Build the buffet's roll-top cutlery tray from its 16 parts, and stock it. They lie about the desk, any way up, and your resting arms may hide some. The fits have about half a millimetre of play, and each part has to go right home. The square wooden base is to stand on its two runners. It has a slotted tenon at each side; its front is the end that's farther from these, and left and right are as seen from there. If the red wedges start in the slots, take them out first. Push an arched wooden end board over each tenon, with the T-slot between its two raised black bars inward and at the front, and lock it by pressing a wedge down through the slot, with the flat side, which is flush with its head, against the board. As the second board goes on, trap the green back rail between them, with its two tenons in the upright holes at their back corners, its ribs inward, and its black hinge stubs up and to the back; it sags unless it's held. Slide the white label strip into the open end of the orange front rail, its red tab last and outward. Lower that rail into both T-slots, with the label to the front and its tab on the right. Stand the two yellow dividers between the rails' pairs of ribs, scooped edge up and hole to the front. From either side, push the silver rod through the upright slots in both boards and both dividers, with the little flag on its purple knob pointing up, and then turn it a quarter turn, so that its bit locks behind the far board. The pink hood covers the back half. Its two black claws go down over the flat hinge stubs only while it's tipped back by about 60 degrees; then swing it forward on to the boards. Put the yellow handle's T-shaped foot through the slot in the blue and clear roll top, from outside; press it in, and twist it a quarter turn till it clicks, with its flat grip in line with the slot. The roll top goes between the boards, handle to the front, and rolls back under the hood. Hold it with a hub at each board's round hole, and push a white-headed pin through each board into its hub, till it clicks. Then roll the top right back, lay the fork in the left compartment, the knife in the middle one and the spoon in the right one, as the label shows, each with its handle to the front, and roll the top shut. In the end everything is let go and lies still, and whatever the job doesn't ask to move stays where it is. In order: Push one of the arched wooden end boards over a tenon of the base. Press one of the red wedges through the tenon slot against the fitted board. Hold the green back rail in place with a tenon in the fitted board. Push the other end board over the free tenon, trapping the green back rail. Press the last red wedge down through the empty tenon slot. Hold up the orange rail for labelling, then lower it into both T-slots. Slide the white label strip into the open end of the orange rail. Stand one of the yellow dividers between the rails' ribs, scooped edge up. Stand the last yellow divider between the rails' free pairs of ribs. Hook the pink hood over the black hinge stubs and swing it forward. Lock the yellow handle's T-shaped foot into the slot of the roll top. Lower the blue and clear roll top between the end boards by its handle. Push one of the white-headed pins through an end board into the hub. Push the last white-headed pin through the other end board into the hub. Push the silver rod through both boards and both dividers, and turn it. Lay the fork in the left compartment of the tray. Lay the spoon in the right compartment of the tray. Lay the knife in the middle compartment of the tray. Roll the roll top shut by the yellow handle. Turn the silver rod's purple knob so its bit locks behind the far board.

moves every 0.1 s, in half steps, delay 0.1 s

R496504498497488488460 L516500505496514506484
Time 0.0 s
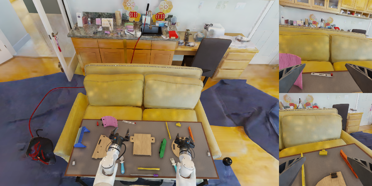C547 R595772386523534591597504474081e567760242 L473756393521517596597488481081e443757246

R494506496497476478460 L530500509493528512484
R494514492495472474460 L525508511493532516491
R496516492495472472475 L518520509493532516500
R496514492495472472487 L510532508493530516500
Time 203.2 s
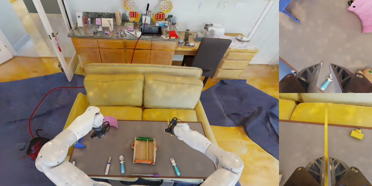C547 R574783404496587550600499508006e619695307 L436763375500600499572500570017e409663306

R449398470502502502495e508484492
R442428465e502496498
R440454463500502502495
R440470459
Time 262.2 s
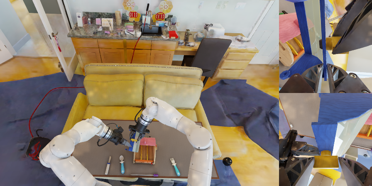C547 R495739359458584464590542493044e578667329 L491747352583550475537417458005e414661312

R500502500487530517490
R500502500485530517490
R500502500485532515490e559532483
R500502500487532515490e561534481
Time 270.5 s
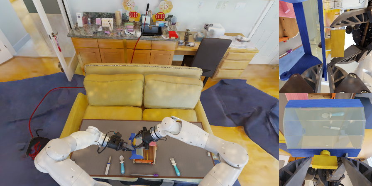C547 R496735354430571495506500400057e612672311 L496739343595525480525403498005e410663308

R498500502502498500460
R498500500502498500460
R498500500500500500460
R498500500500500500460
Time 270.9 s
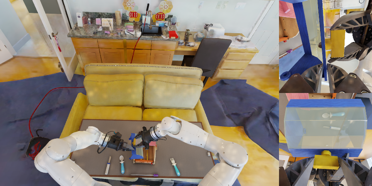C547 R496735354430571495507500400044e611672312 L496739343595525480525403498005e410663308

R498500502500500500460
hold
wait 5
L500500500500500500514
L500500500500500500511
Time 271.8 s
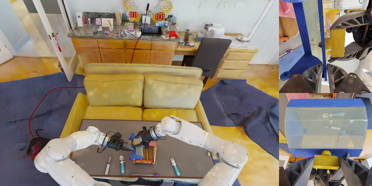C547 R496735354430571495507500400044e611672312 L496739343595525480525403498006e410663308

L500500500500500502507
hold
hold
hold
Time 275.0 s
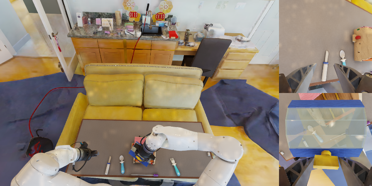C547 R504748332470595494584523450044e599657315 L427774347538586533591458504035e414642285

R510506492508486494490 L460518494503492512500
R512506493506486492490 L460518492503490512500
R516510493510482490490 L444526491503486516500
R518512493511480487490 L435532485503484518500e501504516
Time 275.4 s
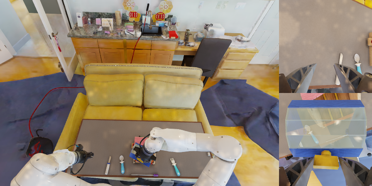C547 R506750330476597496590521462044e598656315 L416778346525589538594468511035e414642285

R514508493506488492490 L461522490503492512500e503504516
R514508495506488492490 L459522484501492512500
R518512497510484490490 L443524485501486516500
R522514495511480487490 L435532479501484518500
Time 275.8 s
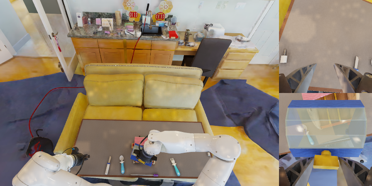C547 R509752329483599500595516474044e595654315 L405782344512590542596479518035e413643287

R516508495508486492490 L461522486500490510500
R514510497508488492490 L463524482500490510500
R518512501510484490490 L447528482503486516500
R520514499507482488490 L445532476501484516500
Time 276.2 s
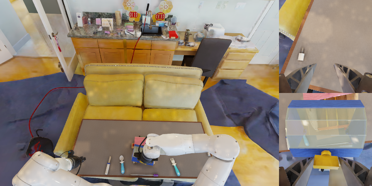C547 R512754328489599505598512486044e593652315 L394787341499590544596488527035e411646288

R514510499506488492490 L463522482500490510500e493514516
R512516501506492494490 L471522489500494506500e493518518
R510522506504494496490 L474526495500494506500
R508524504502496496490 L478524501500494506500
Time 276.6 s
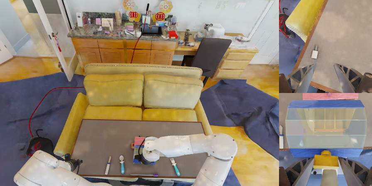C547 R514756329494599508600507495044e591651316 L386792338489589544594495533035e409649290

R506520502 L484518501500496504500
R506516502502498498490e486486497 L486514503500498504500
R506514504e484482495 L488514501500498504500
R508512504502498498490 L490512502
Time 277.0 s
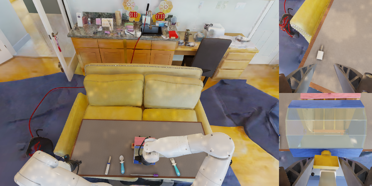C547 R515760329495599509600505498044e589651317 L383795338485589543593498536035e407653291

R506512504 L488512501500498502500
R504512502502498498490 L488512501502496504500
R504510500e482484495 L492510500
R504506500e486484493 L498506500
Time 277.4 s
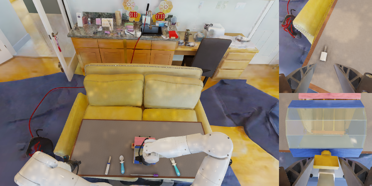C547 R515762330496599510600505499044e587650316 L381797338482588543592500538035e405655291

R504500502
hold
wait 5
L496510502510510504500
L494520504520520505500
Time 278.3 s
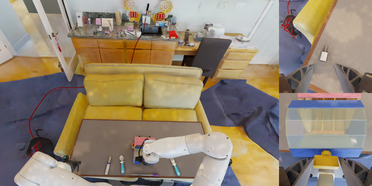C547 R516763330496599510600504499044e586648316 L381798339482587546593500536035e404657291

L492528492522520505500
L488526493524520507500
L488526493524520507500
L488528493524520507500
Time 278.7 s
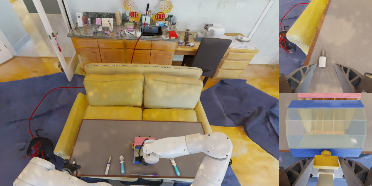C547 R516763330496599510600504499044e586648316 L380802340487576563598499521035e399667289

L488528507514510505500
L489530517
L495518526
L497514516
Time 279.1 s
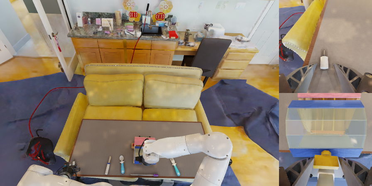C547 R516763330496599510600504499044e586648316 L378808342490570570599500514035e394676285

L496510508
L498506504
L498502500500500500465
L500502498498500500465
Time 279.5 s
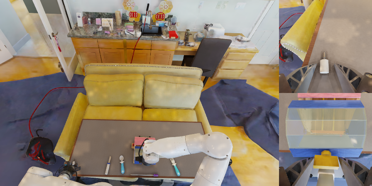C547 R516763330496599510600504499044e586648316 L378809343490570570599500514028e394679284

L498502498498500500479
L500500498498500500486
L500500498500500500486
L500502498500500500486
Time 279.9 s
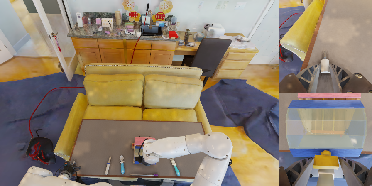C547 R516763330496599510600504499044e586648316 L378809344490570570599500514015e394678285

L500484498
L498464496
L500442500
L502436498
L502460498
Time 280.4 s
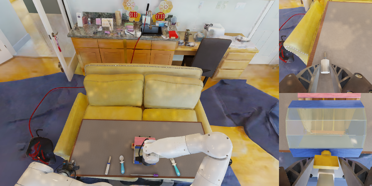C547 R516763330496599510600504499044e586648316 L378801343490570570599500514015e396672287

L500488496
hold
hold
hold
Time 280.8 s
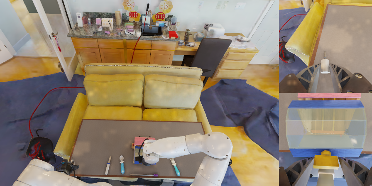C547 R516763330496599510600504499044e586648316 L378798343490570570599500514015e398668288

L523498521500514500490
L548498540502528500490
L536496534502520500490
L535498530502520500490
L550500536502528500490
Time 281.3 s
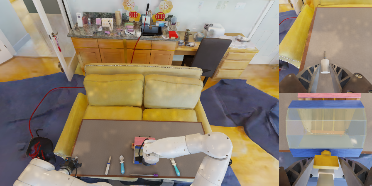C547 R516763330496599510600504499044e586648316 L385798349500570572600500500015e398668289

L542500534502524500490
L545500530500524500490
L556502534500530500490
L545500530500524500490
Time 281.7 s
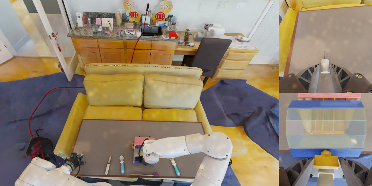C547 R516763330496599510600504499044e586648316 L395798355514569571598500480015e398669290

L543498526500522500490
L559500527500530500490
L547498524500524500490
L547498522500522500490
